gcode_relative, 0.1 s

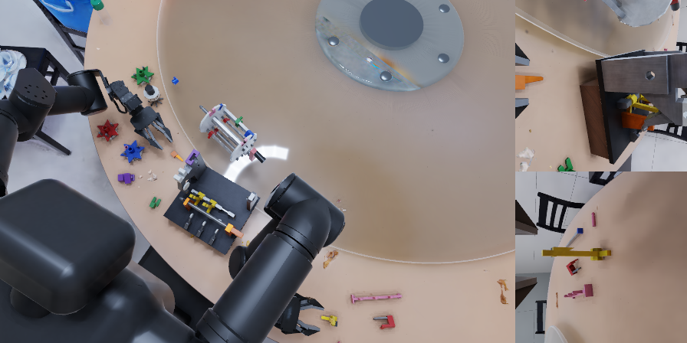R 145 -406 121, 26 -83 -50, 96 29 2, 43. L 350 251 51, -23 -83 -50, -96 26 1, 32. Camera 162 -221 1010, 26 16 -95, 52 -85 0

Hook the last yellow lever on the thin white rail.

T1 G91 G1 X-0.5 Y-1.9 Z-3.2 A-1.0 B-0.4 C0.5 S44.1
T2 G91 G1 X0.0 Y0.0 Z0.0 A0.0 B0.0 C0.0 S32.0
